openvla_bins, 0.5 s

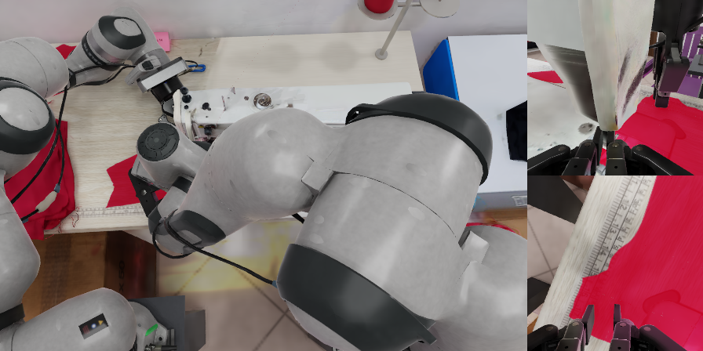R -177 50 918, -3 30 95, -46 -85 25, 25. L -169 -102 947, 52 85 5, -83 52 -19, 10. Camera 908, 2 -31 -95

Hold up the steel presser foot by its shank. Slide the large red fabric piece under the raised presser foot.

131 129 128 128 127 128 72 128 128 128 128 128 128 0
